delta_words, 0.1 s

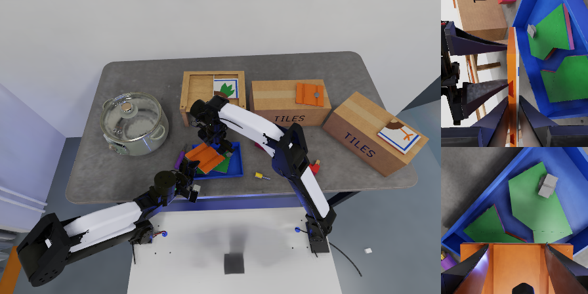R -41 775 407, -7 100 -5, 73 1 -68, 51. L -101 754 338, 52 36 77, -25 93 -26, 8. Camera 862, -2 88 47, 100 2 0

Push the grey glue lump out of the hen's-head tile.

R right 3 down 3 away 4 tipaway 0 close 1 L tipaway 0 close 8
